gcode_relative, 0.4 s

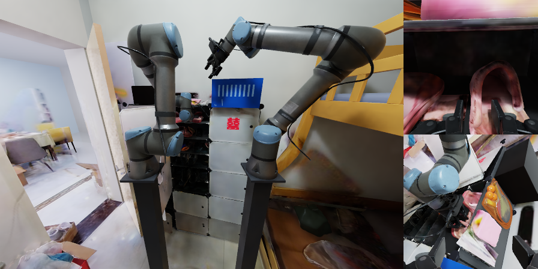R 356 -33 526, 48 57 -67, 67 26 70, 88. L 576 89 205, 98 -12 -15, -12 -99 0, 40. Camera -562 6 387, 95 0 -30, 0 -100 0

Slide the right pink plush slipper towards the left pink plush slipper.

T1 G91 G1 X0.0 Y0.0 Z0.0 A0.0 B0.0 C0.0 S87.3
T2 G91 G1 X14.0 Y-2.5 Z-1.3 A0.0 B-0.8 C-0.1 S40.7
